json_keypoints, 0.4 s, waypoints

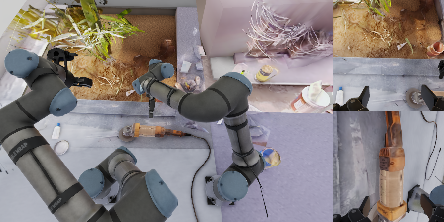R 387 81 107, -78 9 -62, -63 -11 77, 88. L 373 367 413, 45 -1 -89, 2 -100 1, 88. Camera -91 -8 1026, 49 -1 -87, 2 -100 2
{"right": {"points": [480.1, 69.6, 182.0, 420.9, 86.6, 65.8, 353.0, 74.6, 148.5]}, "left": {"points": [318.4, 368.0, 520.5, 373.3, 313.5, 414.2, 371.7, 421.1, 412.6]}}

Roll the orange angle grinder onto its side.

{"right": {"points": [479.4, 75.1, 174.7, 417.9, 90.5, 59.5, 351.7, 81.5, 143.8]}, "left": {"points": [318.5, 368.7, 517.9, 373.0, 313.7, 411.6, 371.6, 421.3, 409.7]}}
